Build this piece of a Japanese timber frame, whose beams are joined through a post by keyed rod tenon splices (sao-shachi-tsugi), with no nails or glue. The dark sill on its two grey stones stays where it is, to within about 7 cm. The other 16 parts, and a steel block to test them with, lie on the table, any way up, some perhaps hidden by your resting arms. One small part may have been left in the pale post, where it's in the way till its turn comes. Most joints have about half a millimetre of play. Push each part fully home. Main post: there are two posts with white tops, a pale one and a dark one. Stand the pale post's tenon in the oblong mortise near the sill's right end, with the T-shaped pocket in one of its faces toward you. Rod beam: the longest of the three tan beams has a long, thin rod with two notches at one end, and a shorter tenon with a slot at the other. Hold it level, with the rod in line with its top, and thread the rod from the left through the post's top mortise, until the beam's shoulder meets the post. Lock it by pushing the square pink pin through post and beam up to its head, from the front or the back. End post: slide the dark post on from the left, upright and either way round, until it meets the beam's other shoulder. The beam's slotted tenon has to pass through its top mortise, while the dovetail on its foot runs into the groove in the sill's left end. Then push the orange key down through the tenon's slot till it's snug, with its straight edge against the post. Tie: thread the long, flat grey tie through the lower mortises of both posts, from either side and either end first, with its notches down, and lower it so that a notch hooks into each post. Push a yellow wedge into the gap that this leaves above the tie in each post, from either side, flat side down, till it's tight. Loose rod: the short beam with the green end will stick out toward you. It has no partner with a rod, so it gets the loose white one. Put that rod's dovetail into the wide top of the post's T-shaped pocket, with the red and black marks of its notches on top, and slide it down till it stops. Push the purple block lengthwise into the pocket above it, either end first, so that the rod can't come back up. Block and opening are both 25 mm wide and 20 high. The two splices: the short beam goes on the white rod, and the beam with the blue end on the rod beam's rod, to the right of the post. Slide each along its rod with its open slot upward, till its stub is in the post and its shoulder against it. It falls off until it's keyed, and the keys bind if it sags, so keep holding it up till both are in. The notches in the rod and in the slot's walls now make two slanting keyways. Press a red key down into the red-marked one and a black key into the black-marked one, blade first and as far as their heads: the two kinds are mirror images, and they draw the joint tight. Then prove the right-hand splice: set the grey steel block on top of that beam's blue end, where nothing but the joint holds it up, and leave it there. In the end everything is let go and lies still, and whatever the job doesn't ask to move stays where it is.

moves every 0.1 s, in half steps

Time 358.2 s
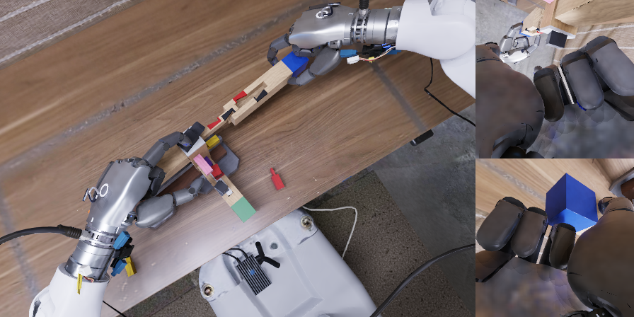C578 R524646327459587471561502420034e622612253 L479626275575553539469476592056e450617137

R488500490
R490500490
R490502490
R487502488
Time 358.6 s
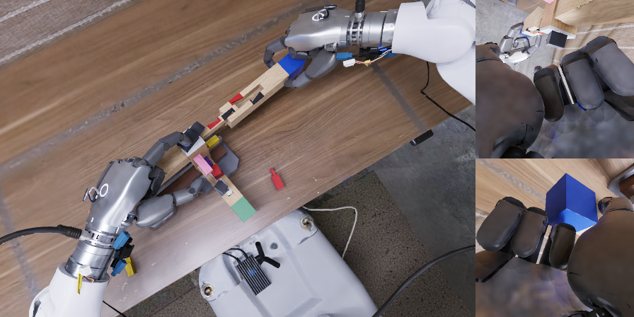C578 R522646325459587471560502420034e621613252 L479626275575553539469476592056e450617137

R487502488
R487502488
R487502488
R487502488
